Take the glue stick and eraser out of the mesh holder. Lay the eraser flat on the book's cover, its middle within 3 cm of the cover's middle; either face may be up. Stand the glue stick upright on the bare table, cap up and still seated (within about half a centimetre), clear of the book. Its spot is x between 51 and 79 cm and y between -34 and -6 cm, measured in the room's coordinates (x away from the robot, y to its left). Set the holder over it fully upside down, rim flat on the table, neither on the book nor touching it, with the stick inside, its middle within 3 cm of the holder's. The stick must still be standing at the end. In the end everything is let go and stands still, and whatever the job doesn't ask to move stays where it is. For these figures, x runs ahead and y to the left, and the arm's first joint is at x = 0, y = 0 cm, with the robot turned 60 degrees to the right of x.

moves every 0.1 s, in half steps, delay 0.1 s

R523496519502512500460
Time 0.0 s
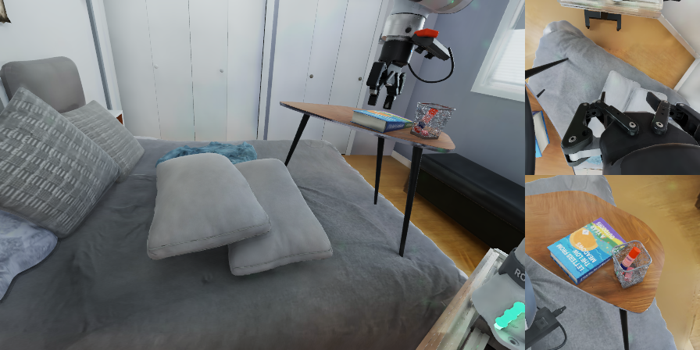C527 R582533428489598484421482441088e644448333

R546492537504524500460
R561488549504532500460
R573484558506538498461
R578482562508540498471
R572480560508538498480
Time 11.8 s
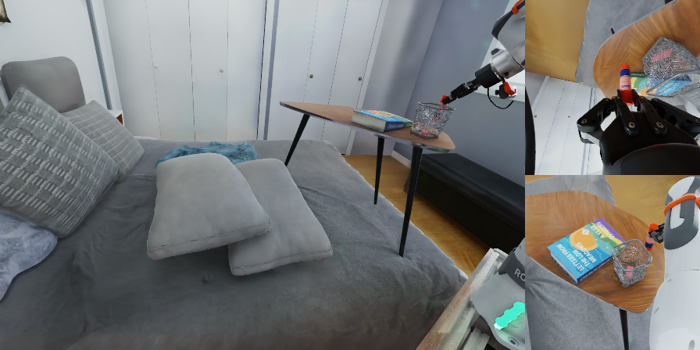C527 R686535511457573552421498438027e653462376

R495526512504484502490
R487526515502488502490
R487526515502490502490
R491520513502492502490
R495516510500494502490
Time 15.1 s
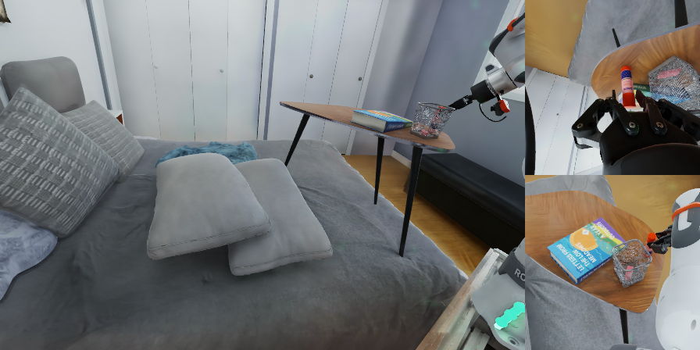C527 R687547513452572551428500431048e657466382

R498500492
R498502492
R509478479
R522450467496502502500
R526444464490510507540
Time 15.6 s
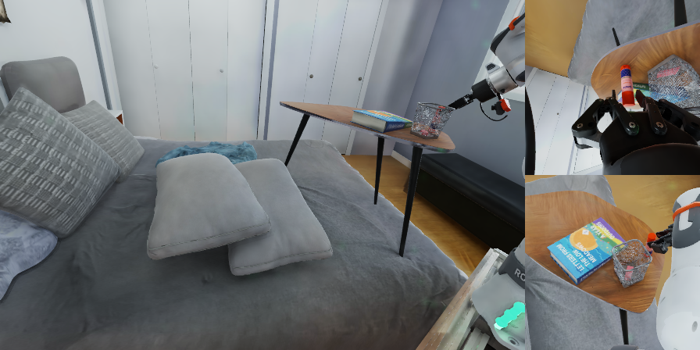C527 R687545513452571551428500431048e657466381

R524450467481518511540
R516472473473526516537
R509490481467532518528
R505502486465534520519
R505506488465536520510
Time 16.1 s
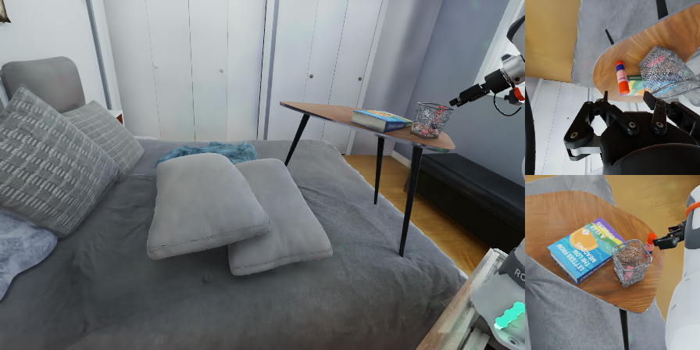C527 R690536508451571550420486441083e657463377

R505506486465536520500
R505506486467538520500
R503504490452562537500
R502504492439582550500
R500506492448568541500
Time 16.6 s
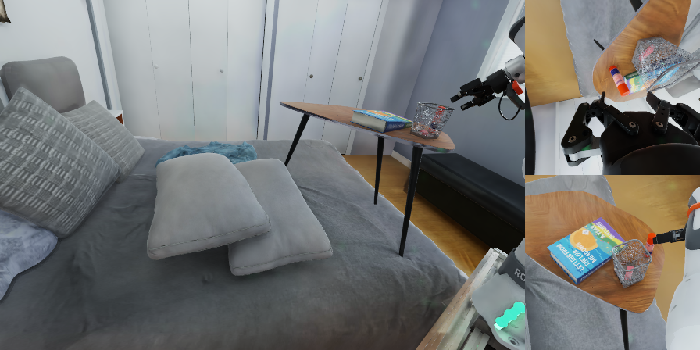C527 R691537506450572549413460471088e657463377

R500506494443578547500
R500506496433592556500
R499508490439584552500
R499508486450570543500
R497512480462558536500
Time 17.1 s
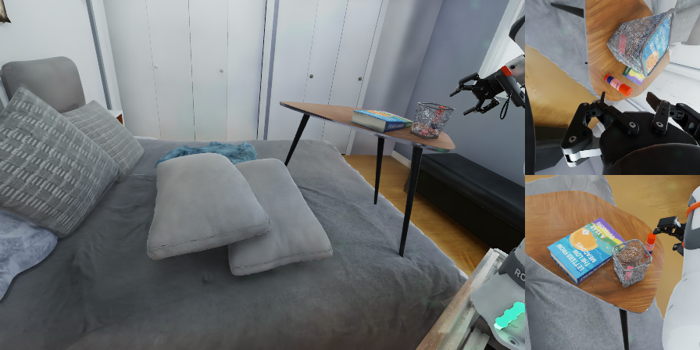C527 R691537505451572548432434530088e656462377

R495512476468550532500
R492512474474548532500
R490510475476548531500
R490512475478548531500
R490514475480550529500
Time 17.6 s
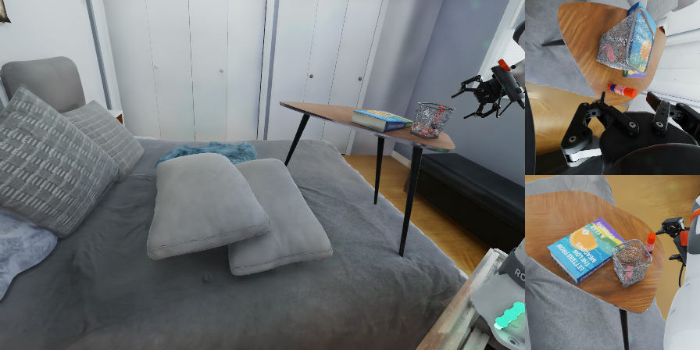C527 R690539501449570549460430559088e655461374

R490518475482550529500
R488518473484550531500
R488520469484550533500
R488520467486550533500
R488522465486550533500
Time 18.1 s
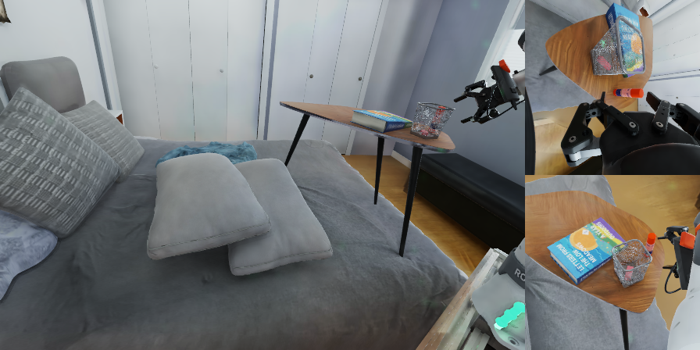C527 R688542496449565557493431572088e654458369

R488522465488548535500
R486522465488548537500
R488524463490546537500
R488524463490544539500
R486524463490544541500
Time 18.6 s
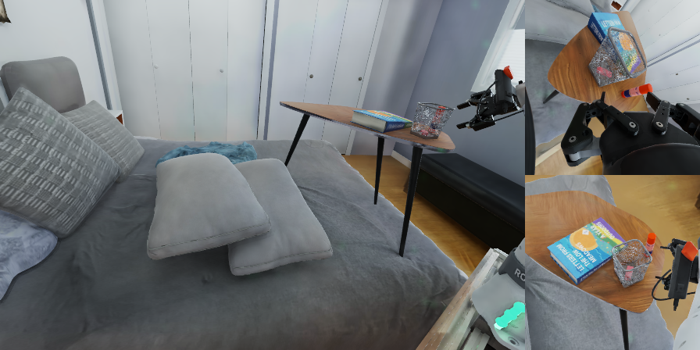C527 R686546490451556567529438573088e652455363

R486524463490542543500
R486524463490540543500
R488524463491536545500
R490524463493534547500
R490524465493532549500
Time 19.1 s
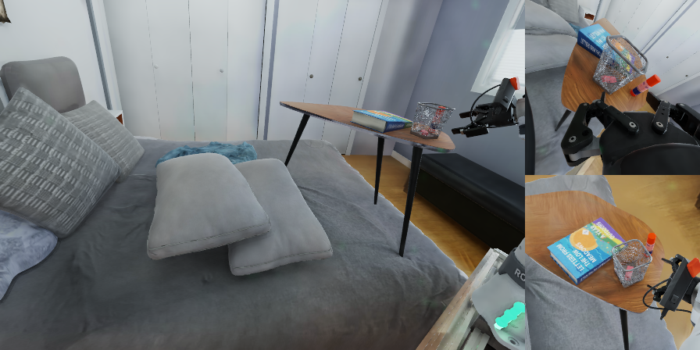C527 R682550484454545576560452564088e652453358

R488522465495528552500
R488520467495524554500
R490518467495520556500
R492518470495516558500
R492520472495514558500
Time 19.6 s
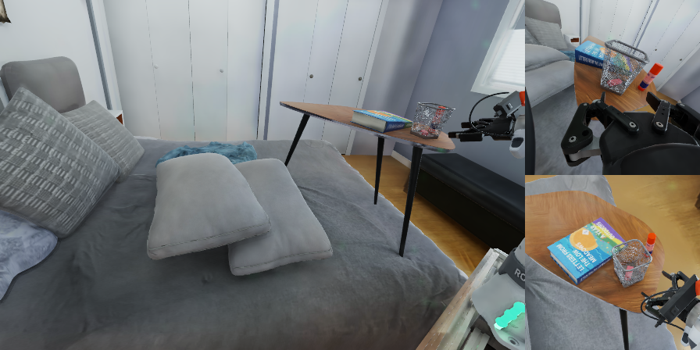C527 R679554478454531583580475554088e653453357

R489526489495510548500
R486530503494506540500
R489526511494504526500
R491524519493502516500
R491522523493500510500
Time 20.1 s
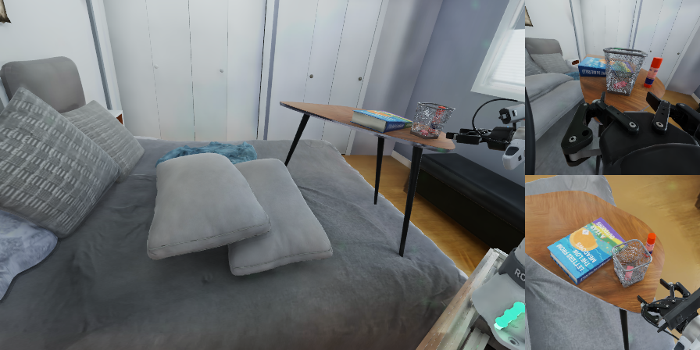C527 R676556476452518586587495550088e654454360

R489518525494500506500
R488518527494500506500
R490518529494500504500
R490520529494498504500
R494522528492498502500
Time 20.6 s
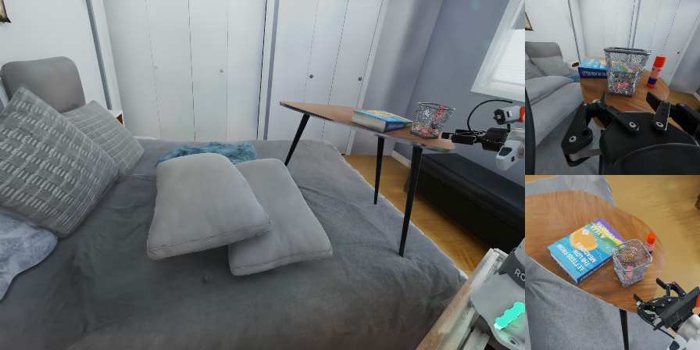C527 R673557478452517586587498549088e654454362

R497520524492498502500
R501520520492500502500
R505518518492500502500
R505518516494500502500
R505516516494500502500
R505516516494500502500
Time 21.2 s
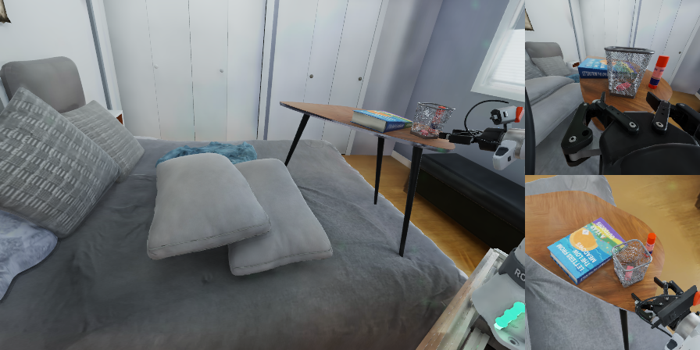C527 R672557479451517586587498550088e654455363

R503516514494500502500
R503512512
R500508508
R502502504
hold
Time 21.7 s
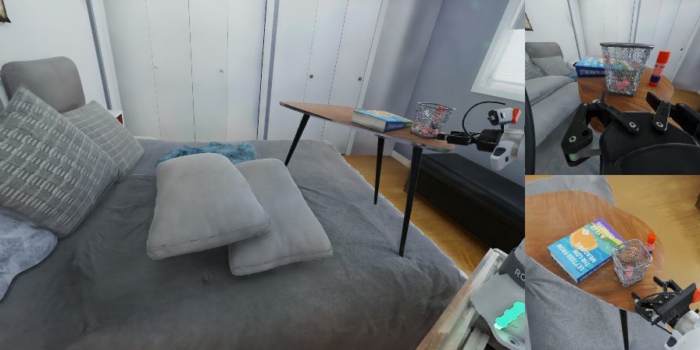C527 R672560481451519585587500550088e654456366

R502498498
R502498496
R502498496
R502498496
R500498496
R500498496
R500496496
R500496496
R498496496
R498496496
R498498496
R498498496
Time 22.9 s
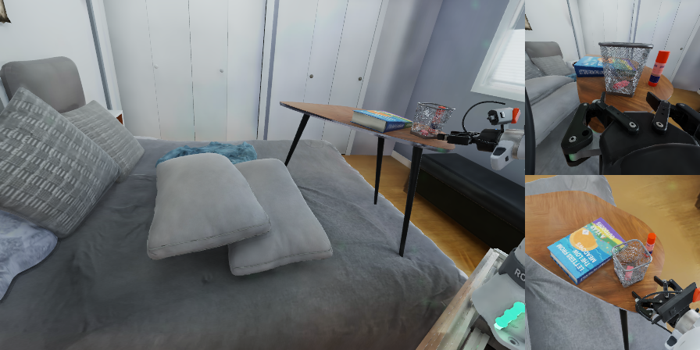C527 R673560481451519585587500550088e654456366

R498500496
hold
hold
hold
hold
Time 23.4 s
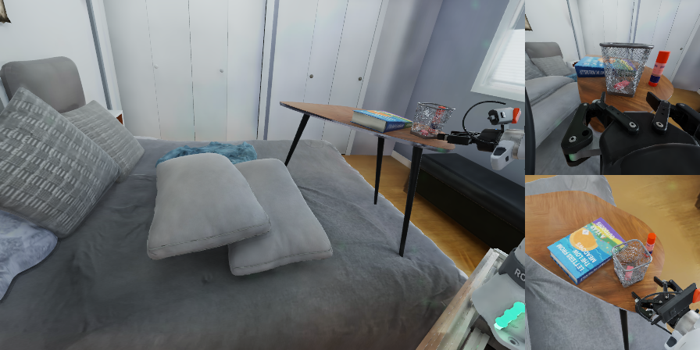C527 R672559481451519585587500550088e654456366

hold
R493502510
R485504521
R480504531
R476508539
R476508535
R478508529
R479510523
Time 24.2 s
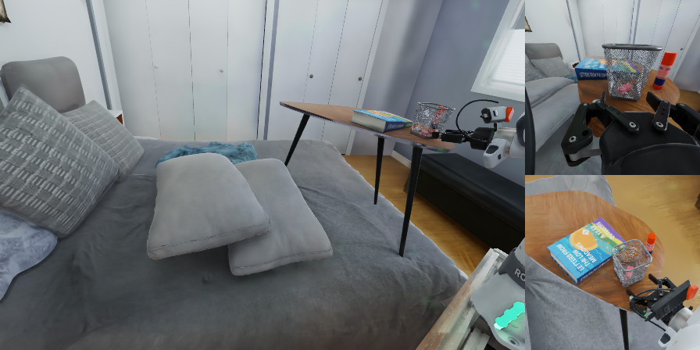C527 R668559484451518585587501549088e653456366

R481510519
R482508527
R484508533
R486508535
R490508535500506496500
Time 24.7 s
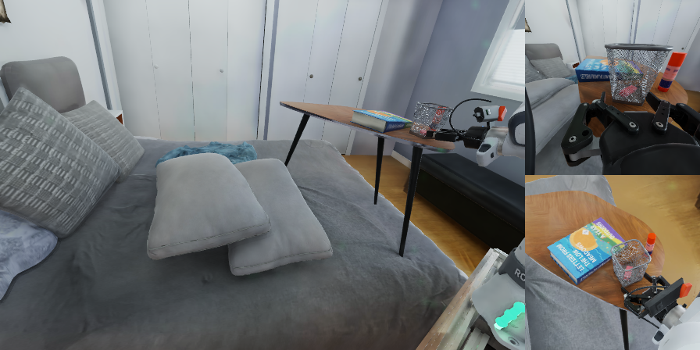C527 R665559486451518585587501549088e651456367

R494510534500512496500
R494512532500516496500
R494510528500518498500
R499508524500518498500
R505506520500518498500
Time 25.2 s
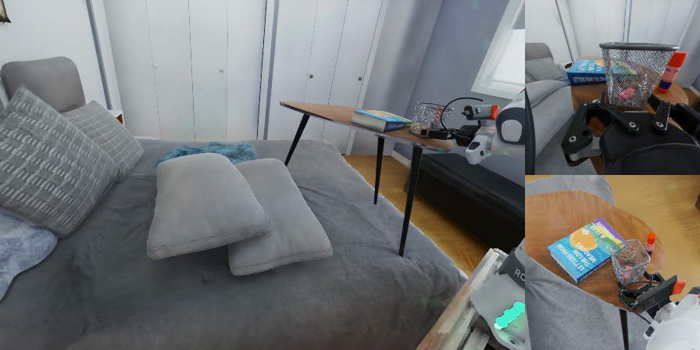C527 R664560491459519589591501541088e650456367

R507502516502516496500
R505500510502510496500
R502500506
hold
hold
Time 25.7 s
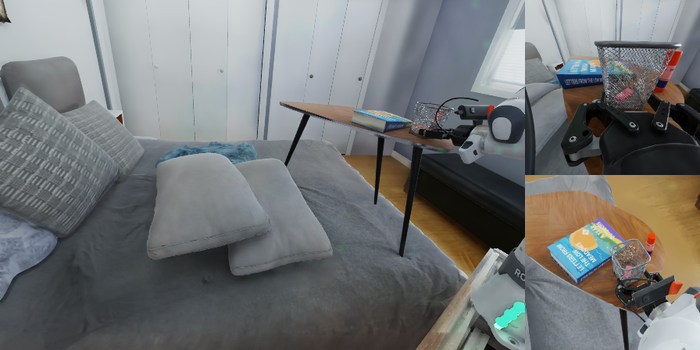C527 R665560493467520592594501534088e648456367

hold
hold
hold
hold
hold
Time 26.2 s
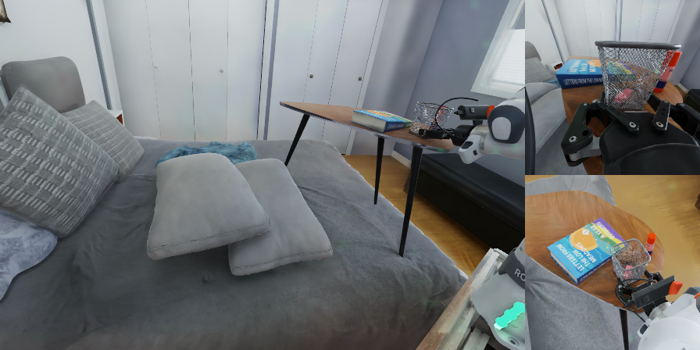C527 R665560493467519592594500533088e648456367

hold
hold
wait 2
R500500500500500500460
R500500500500500500460
R500500500500500500460
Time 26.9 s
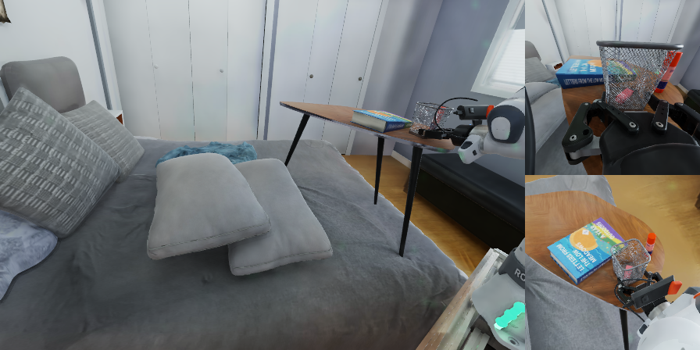C527 R665560494467519592594500534083e648456367

R500500500500500500460
R500500500500500500460
R500500500500500500460
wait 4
R500470500503492490490
R502438498507484480490
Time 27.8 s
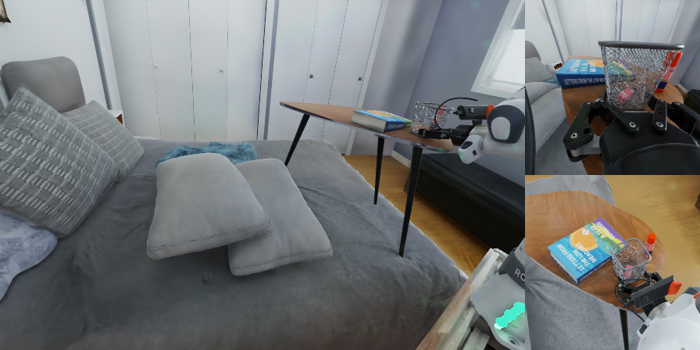C527 R665560494467519592594499534080e648456367

R498412500510474469490
R498394504512468461490
R493408510514466457490
R485430517513466455490
R477454521511464455490
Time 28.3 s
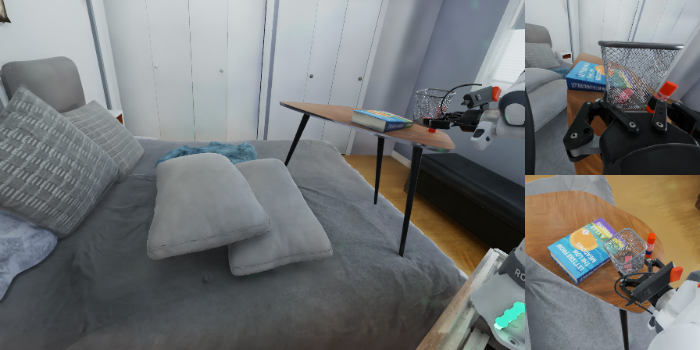C527 R663546494457521588586478547080e649453360

R473472526511464455490
R474478530509464453490
R478480531511464453490
R478482535511464453490
R480484537509464453490
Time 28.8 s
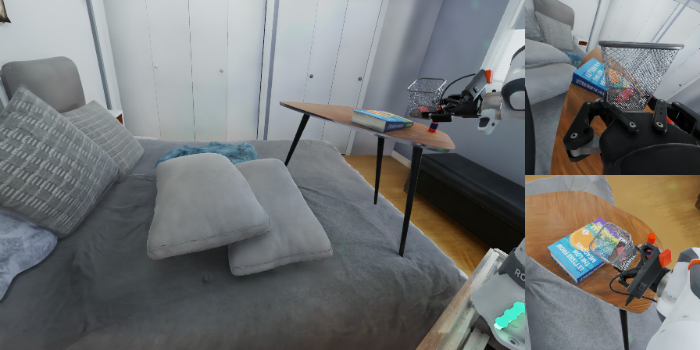C527 R658539497446528580564452560080e648453359

R480488539509464453490
R480490541509464453490
R480492541509462453490
R480494541509462451490
R480496543509462451490
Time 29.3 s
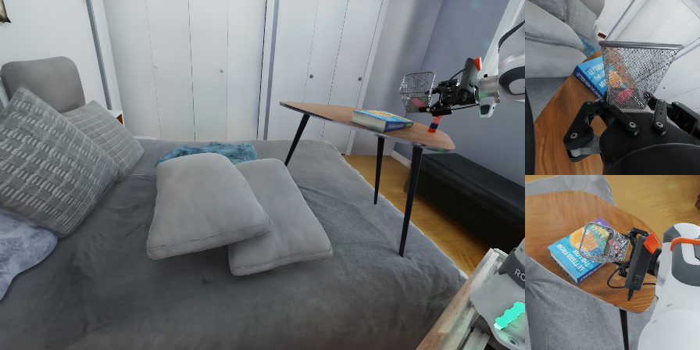C527 R653534502439538570534433566080e647453361

R480496543509464453490
R481498545509464453490
R481500545509464453490
R481502545509462451490
R483502545509462451490
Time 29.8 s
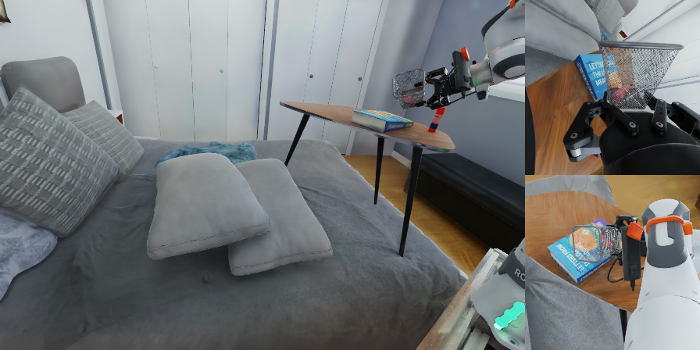C527 R648530507437550560499423564080e646455365

R483504547509462451490
R483504547509464453490
R483506549509464453490
R483508549509464453490
R485508549509462451490
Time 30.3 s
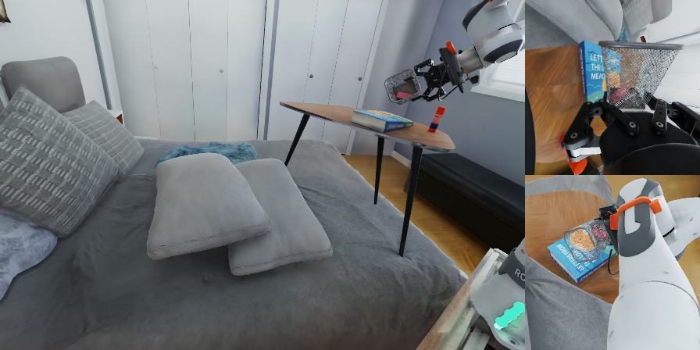C527 R643527513441563551464423553080e643457370

R485510549509462451490
R487510551509462451490
R487512551509462451490
R487514551509464451490
R487514551509464451490
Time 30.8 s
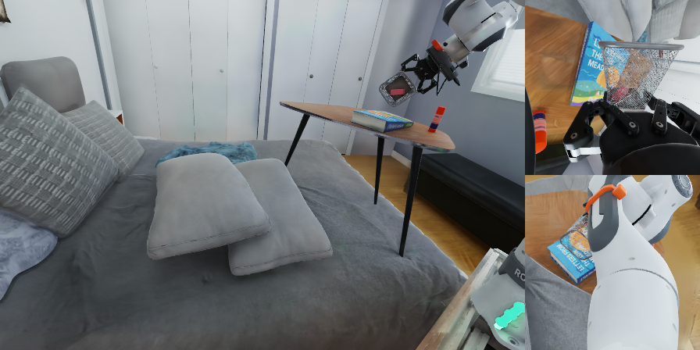C527 R638525519450574545433434535080e641460375

R487516553509464451490
R487516555509462451490
R489518555509462451490
R489520557511464451490
R491520557511464451490
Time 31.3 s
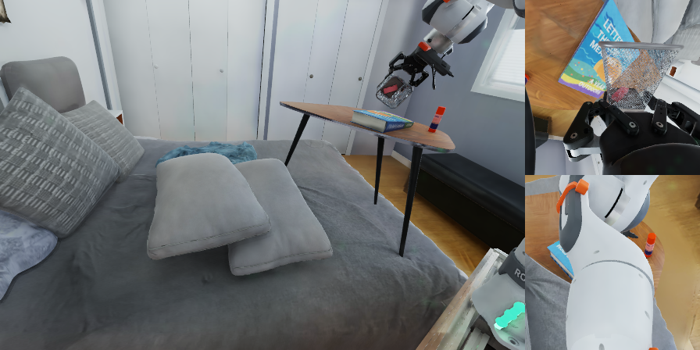C527 R633525526462583541412454512080e637463381

R491520557511464453490
R499520544506474464490
R502520542506478468490
R506522538504480470490
R506520536504480472490
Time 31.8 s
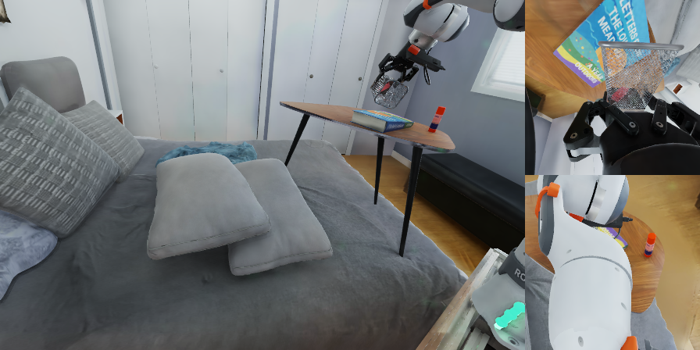C527 R629525533473587542404474493080e633467386

R506520532504482474490
R506520532509484475490
R506522530513484477490
R508524526513488479490
R509528516519492487490
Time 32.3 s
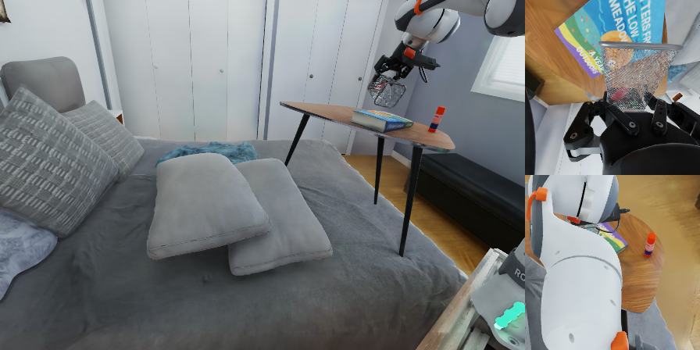C527 R627525538479586546403486482080e632469388

R512530505526496492490
R512530495518496497490
R507524482508496500490
R505516478
R503508480
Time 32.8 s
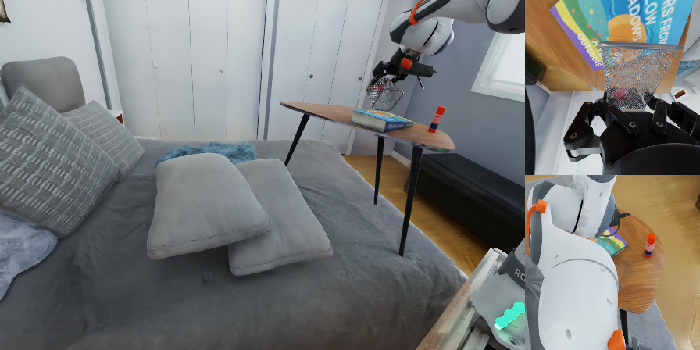C527 R628528541482580557402493479080e631468386

R501508484
R501512486
R501512490
R502510494
R504504498
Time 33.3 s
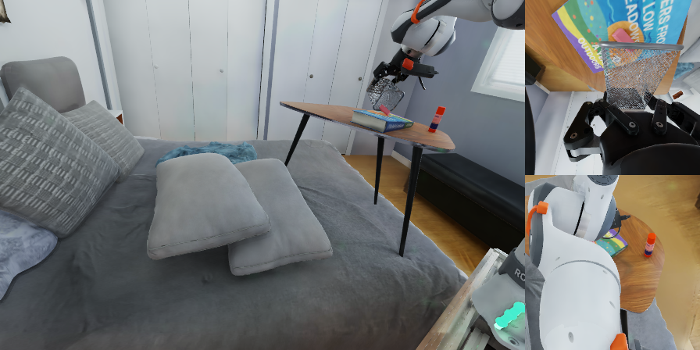C527 R628528539481580556403492478080e631467385

hold
R502498502
hold
hold
hold
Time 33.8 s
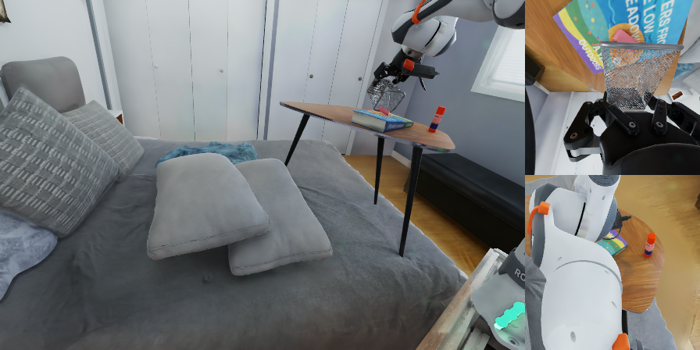C527 R628529539481580556403492478080e632466384

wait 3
R496498498504496500490
R492494494510494501490
R488492493514490503490
R487494489514488503490
R489494491514488503490
R490492497514488503490
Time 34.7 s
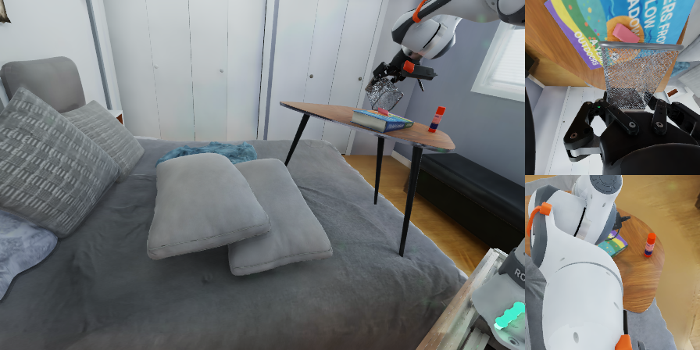C527 R626527539477576561404493473080e632466383

R490492501514490505490
R490494505514490505490
R490490501518486507490
R492484494520482507490
R493474482529478510490
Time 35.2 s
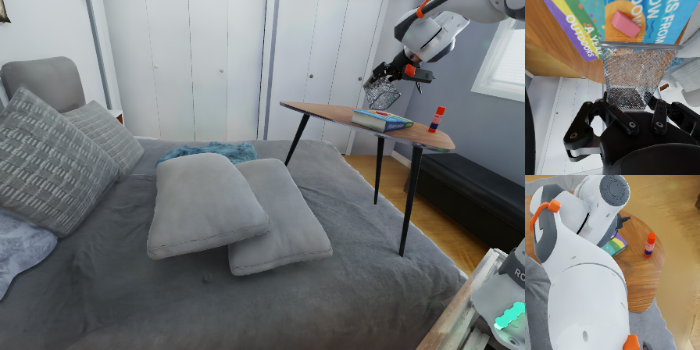C527 R624525541469568566407492464080e634465382

R496464470533474512490
R514458463535470518490
R532458460533468520490
R556462467529466524490
R575466478526464529490
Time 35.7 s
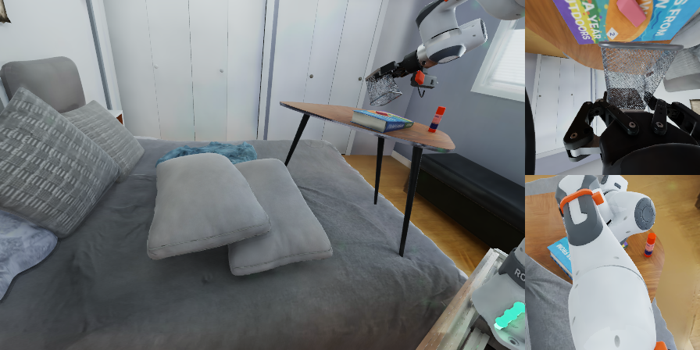C527 R625518537451549572415492448080e641462379

R561476486517472523490
R564480498515472523490
R563482508517470525490
R547488517515474523490
R564494524515472525490
